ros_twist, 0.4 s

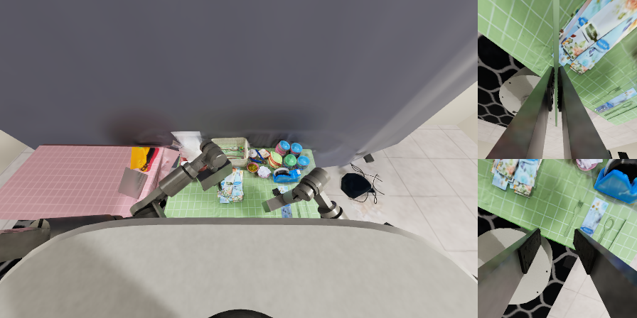R 336 -174 199, 23 9 -97, 38 -92 1, 44. L 421 100 179, -9 -6 -99, 62 -78 -1, 3. Base. Camera 64 2 973, 57 0 -82, 0 -100 1

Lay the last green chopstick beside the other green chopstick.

right_twist: {linear: {x: -0.002, y: 0.195, z: 0.130}, angular: {x: -0.03, y: 0.07, z: 0.34}}
right_gripper: {position: 0.044}
left_twist: {linear: {x: 0.036, y: -0.134, z: 0.125}, angular: {x: -0.07, y: 0.06, z: -0.03}}
left_gripper: {position: 0.000}
cmd_vel: {linear: {x: 0.000, y: 0.000}, angular: {z: -0.003}}
